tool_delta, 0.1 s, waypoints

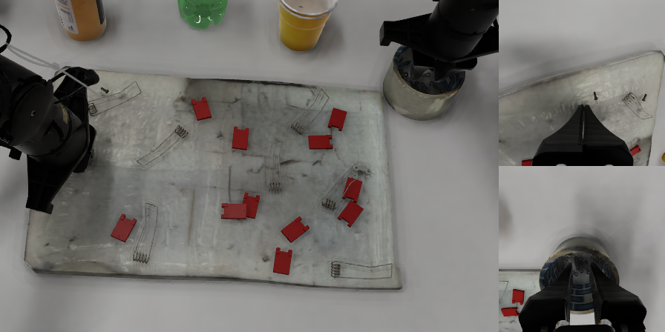R 255 670 467, -1 99 10, 100 1 -5, 20. L -139 683 345, 12 96 26, 22 -28 93, 0. Camera 710, 6 89 44, 100 -7 0

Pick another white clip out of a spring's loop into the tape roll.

R501500482500500501505 L504487506506500499500
